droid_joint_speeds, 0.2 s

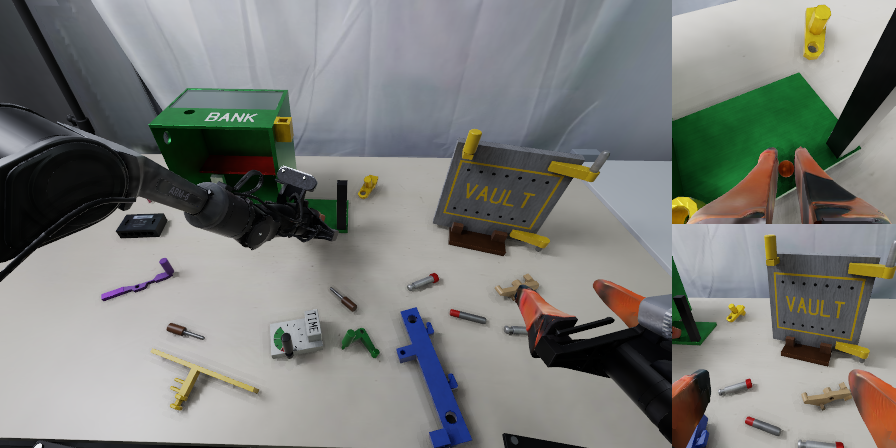R joints 5 0 0 -1 22 4, 176 -280 181, 96 9 -25, 7 -100 -6, 100. L joints -23 127 -65 9 -19 -10, 460 29 36, 68 -42 -60, -52 -85 0, 9. Camera -14 -12 481, 72 0 -70, 0 -100 0

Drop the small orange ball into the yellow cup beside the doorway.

[0.00, 0.00, 0.00, 0.00, 0.00, 0.00, 0.00, -0.11, -0.35, 0.52, -1.26, -0.38, 0.92, 1.00]
